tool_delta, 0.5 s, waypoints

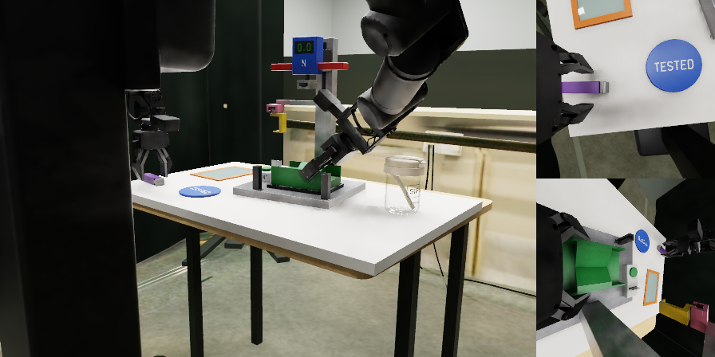R 104 223 1091, -61 70 38, 53 0 85, 92. L -311 253 1231, 0 100 0, -78 -1 -63, 60. Camera 276, 0 21 98, 100 0 0

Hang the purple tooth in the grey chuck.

R493498508500500500486 L500498505501500500449
